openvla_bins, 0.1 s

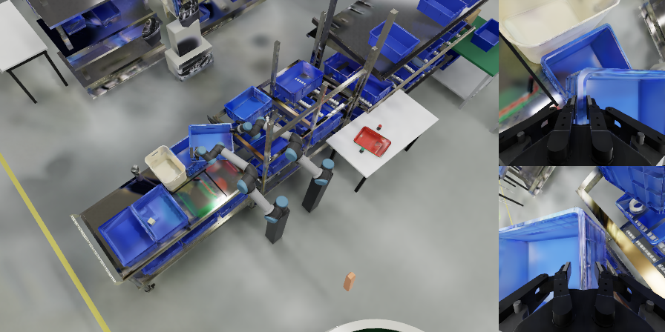R -159 -326 3497, -51 11 85, 86 14 50, 39. L -501 -108 3396, -32 10 94, -7 -99 8, 14. Camera 3835, 1 -45 -89

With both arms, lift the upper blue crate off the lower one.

127 128 130 128 128 128 116 128 128 128 128 128 128 1
